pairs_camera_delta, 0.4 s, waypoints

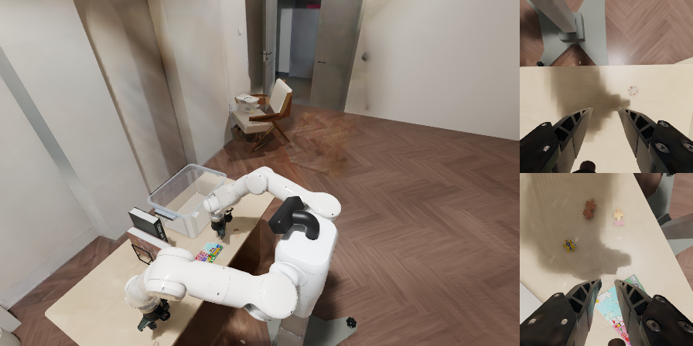R -223 356 1388, 0 80 61, 46 54 -71, 27. L -409 604 1012, 0 79 61, -47 54 -70, 39. Camera 1169, 0 -79 -61

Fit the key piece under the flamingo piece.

R: position x=+12 y=-31 z=+66 rotation rx=+0.4 ry=-21.7 rz=-16.6 grip=+1 | L: position x=+0 y=+0 z=+0 grip=+1
